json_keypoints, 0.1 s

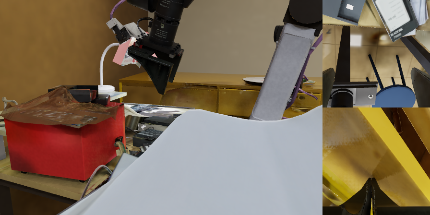R -64 -730 16, 31 -84 -45, -56 -54 63, 0. L 243 171 223, 34 -12 -93, 12 -98 17, 86. Camera 1 770 321, 37 -90 -24, -92 -39 0
{"right": {"points": [-101.2, -629.3, 69.4, -58.5, -724.7, 9.6, -69.6, -735.5, 22.3]}, "left": {"points": [201.7, 185.1, 335.1, 249.2, 119.2, 232.2, 236.5, 222.9, 214.4]}}

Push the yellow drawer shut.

{"right": {"points": [-97.1, -652.5, 71.3, -59.6, -749.6, 10.7, -71.1, -759.9, 23.4]}, "left": {"points": [201.5, 185.1, 335.1, 249.3, 118.7, 232.3, 236.4, 223.2, 214.3]}}
